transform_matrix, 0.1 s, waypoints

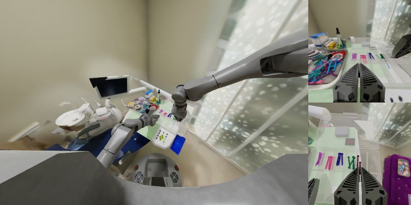R 269 -173 47, 29 -18 -94, -53 -85 0, 5. L 323 -8 34, 72 -52 -47, -58 -81 1, 2. Base. Camera -222 25 586, 81 1 -59, 1 -100 0
right matrix: 0.794 -0.535 0.288 0.269 -0.503 -0.845 -0.181 -0.173 0.341 -0.001 -0.940 0.047; gripper: 0.005
left matrix: 0.384 -0.583 0.716 0.323 -0.268 -0.813 -0.517 -0.008 0.884 0.007 -0.468 0.034; gripper: 0.002
base: 0.000 0.000 0.000

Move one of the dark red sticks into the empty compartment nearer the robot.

right matrix: 0.793 -0.537 0.287 0.270 -0.505 -0.844 -0.182 -0.178 0.340 0.000 -0.941 0.070; gripper: 0.000
left matrix: 0.383 -0.579 0.720 0.324 -0.270 -0.815 -0.512 -0.008 0.883 0.001 -0.468 0.034; gripper: 0.000
